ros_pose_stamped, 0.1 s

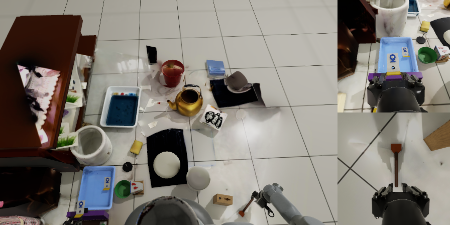R 194 -576 45, 0 0 -100, 73 68 0, 24. L 126 523 213, 57 1 -82, 1 -100 0, 43. Camera 66 -1 1542, 48 -2 -88, -4 -100 0
right_pose: {position: {x: 0.1936, y: -0.5759, z: 0.0453}, orientation: {x: -0.400, y: -0.917, z: -0.002, w: 0.000}}
right_gripper: {position: 0.0243}
left_pose: {position: {x: 0.1258, y: 0.5234, z: 0.2132}, orientation: {x: -0.955, y: -0.003, z: -0.296, w: 0.002}}
left_gripper: {position: 0.0434}

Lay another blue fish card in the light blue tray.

right_pose: {position: {x: 0.1936, y: -0.5760, z: 0.0453}, orientation: {x: -0.399, y: -0.917, z: -0.001, w: 0.000}}
left_pose: {position: {x: 0.1561, y: 0.5160, z: 0.2132}, orientation: {x: -0.953, y: 0.000, z: -0.301, w: 0.000}}
left_gripper: {position: 0.0341}
